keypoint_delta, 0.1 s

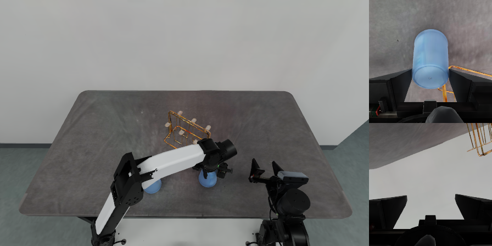R 296 625 318, -6 11 99, -94 -35 -2, 88. L 103 722 337, 11 96 24, -95 2 32, 60. Camera 823, 0 78 63, 100 0 0

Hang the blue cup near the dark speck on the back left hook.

L500501500533499490457502516
